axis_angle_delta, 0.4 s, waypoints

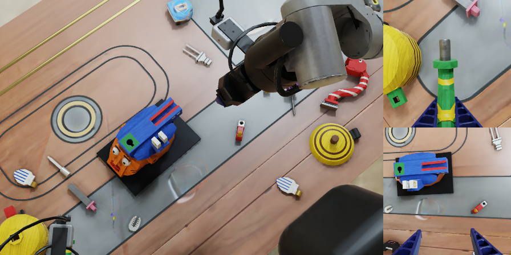R 406 -120 303, 38 18 -91, 3 -98 -18, 54. L 389 312 86, 44 -16 -88, -61 -77 -17, 18. Camera 142 183 1201, 26 -21 -94, -63 -78 0

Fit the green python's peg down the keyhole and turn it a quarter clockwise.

right position: 4.8 12.5 -0.1; rotation: 0.98 0.21 0.01 20.5; gripper: 5.3
left position: 6.6 -2.5 3.2; rotation: 0.60 -0.68 -0.43 25.3; gripper: 0.0
